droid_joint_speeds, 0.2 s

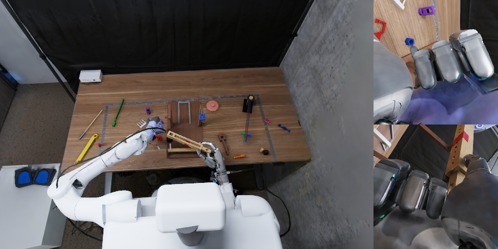R joints -98 -8 -6 -106 -16 41 -13, 360 -76 193, 47 88 0, -88 47 1, 27, tips -60 -148 236, -58 -183 236, -27 -148 136, -6 -149 133, 15 -156 127. L joints 31 70 46 -134 75 -10 -43, 510 191 131, 45 52 -73, 78 -63 3, 64, tips -61 136 231, -62 212 231, -23 156 128, -4 159 124, 14 165 116. Camera -113 17 1304, 48 -2 -87, -4 -100 0

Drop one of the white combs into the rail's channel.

[0.00, 0.00, 0.00, 0.00, 0.00, 0.00, 0.00, 1.00, 0.000, 0.000, 0.000, 0.000, 0.000, 0.000, 0.000, 0.000, 0.000, 0.000, 0.000, 0.000, 0.000, 0.000, 0.000, 0.01, -0.14, 0.16, 0.42, 0.52, -0.14, 0.36, 0.28, 0.000, 0.000, 0.000, 0.000, 0.000, 0.000, 0.000, 0.000, 0.000, 0.000, 0.000, 0.000, 0.000, 0.000, 0.000]
